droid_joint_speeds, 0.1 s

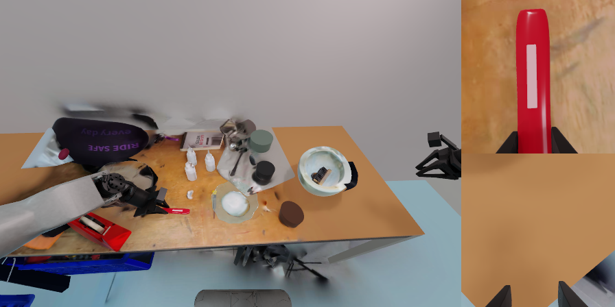R joints -79 -97 87 97 -32 -31 65, 470 -576 211, 23 30 -93, 79 -62 -1, 28. L joints 54 83 -84 -111 27 6 52, 407 309 51, -3 -56 -82, -100 6 0, 20. Torso joints -398. Base. Head 0 48. Camera 157 58 657, 66 0 -75, 0 -100 0

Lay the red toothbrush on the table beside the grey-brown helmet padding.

[0.00, 0.00, 0.00, 0.00, 0.00, 0.00, 0.00, 0.68, 0.00, 0.02, 0.00, 0.17, 0.09, -0.05, -0.03, 0.90, 0.000, 0.000, 0.000, 0.00, 0.00, 0.00]
